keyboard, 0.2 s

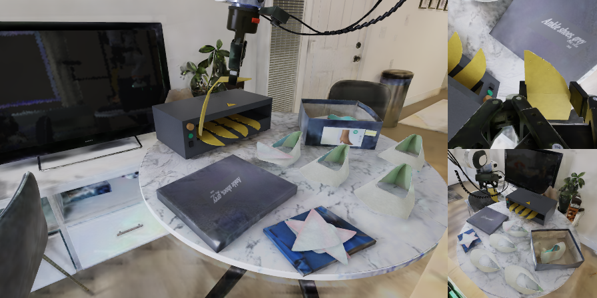R 25 123 655, -15 99 3, -15 1 -99, 51. Camera 445, -1 45 89, 100 2 0

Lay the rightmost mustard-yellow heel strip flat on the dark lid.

> a14 f2 s16 q2 x39
